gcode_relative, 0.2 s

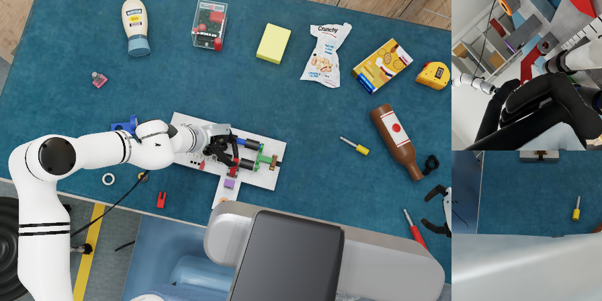R 333 -421 189, 4 58 -82, 100 -6 0, 37, tips -31 76 136, -35 127 135, -30 80 72, -46 83 67, -64 89 60. L 373 13 87, -38 -88 -27, 67 -5 -74, 16, tips 33 84 132, 38 117 130, 32 81 71, 49 85 65, 65 90 57. Camera 194 1 1125, 19 4 -98, 20 -98 0

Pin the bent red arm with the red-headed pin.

T1 G91 G1 X0.0 Y0.0 Z0.0 A0.0 B0.0 C0.0 S40.3
T2 G91 G1 X-0.7 Y1.1 Z1.9 A0.0 B0.0 C0.0 S0.0
